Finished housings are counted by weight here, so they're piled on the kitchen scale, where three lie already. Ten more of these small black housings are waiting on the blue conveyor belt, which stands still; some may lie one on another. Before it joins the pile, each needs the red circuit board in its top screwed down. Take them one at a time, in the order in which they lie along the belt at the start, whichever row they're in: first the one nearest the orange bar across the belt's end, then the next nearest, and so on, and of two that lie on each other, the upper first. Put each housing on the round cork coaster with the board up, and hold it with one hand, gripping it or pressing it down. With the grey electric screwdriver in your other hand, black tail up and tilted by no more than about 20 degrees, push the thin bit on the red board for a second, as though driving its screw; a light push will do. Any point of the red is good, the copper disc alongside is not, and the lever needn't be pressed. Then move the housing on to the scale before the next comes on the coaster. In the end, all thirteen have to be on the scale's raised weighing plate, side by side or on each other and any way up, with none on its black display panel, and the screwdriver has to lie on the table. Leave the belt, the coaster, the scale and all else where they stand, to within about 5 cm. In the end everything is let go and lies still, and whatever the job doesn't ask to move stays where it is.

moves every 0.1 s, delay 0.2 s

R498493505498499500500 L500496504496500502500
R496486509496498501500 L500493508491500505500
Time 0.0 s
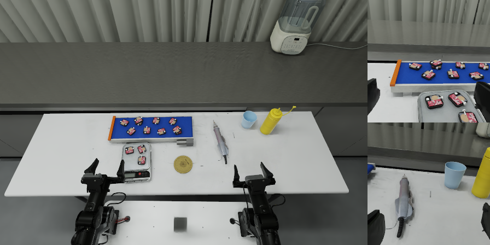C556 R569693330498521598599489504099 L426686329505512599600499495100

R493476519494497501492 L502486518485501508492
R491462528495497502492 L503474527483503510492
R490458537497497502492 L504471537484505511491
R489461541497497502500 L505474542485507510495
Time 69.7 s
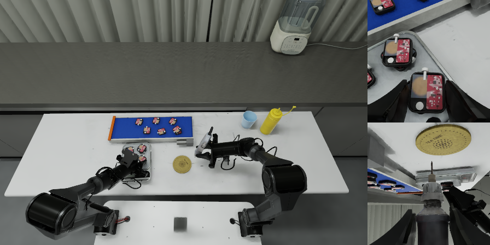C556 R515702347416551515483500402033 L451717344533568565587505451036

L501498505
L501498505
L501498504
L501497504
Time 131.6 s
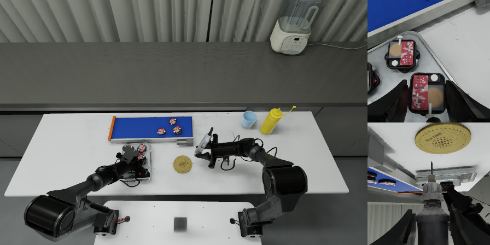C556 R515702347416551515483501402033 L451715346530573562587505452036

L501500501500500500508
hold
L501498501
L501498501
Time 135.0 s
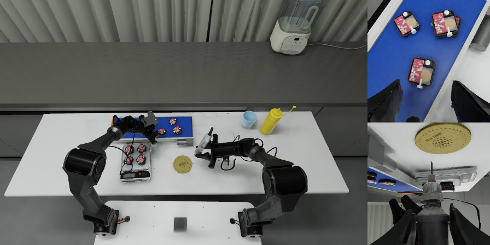C556 R515702347416551515483501402033 L468708381546580538546515412050

L509489507503508491500
L509489506503508490500
L510489504502509490500
L510488504502509489500
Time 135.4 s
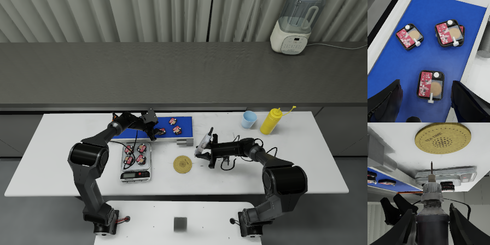C556 R515702347416551515483501402033 L470709386554577535538515409050

L510486503503508489500
L509485501502506490500
L508483499501504492500
L507482497501502493500
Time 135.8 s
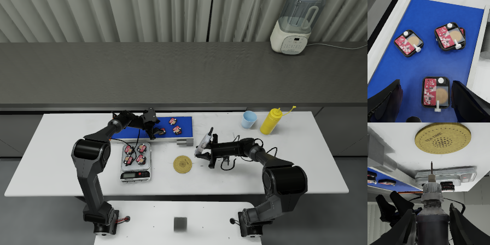C556 R515702347416551515483501402033 L471711388560573532532515406050

L507482495500502493500
L507482495500501493500
L507482495500501493500
L506484496501501494500
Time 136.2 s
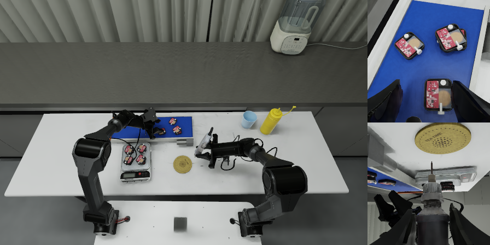C556 R515702347416551515483501402033 L471711389562572531531515406050

L504487497501501496500
L502492498
L500497498
hold
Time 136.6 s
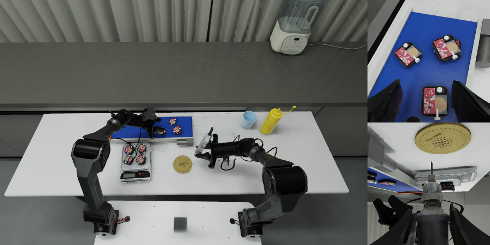C556 R515702347416551515483501402033 L473707388565569531531514406050

hold
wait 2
L500511498498500501500
L500521498495500501500
L499529498493500501500
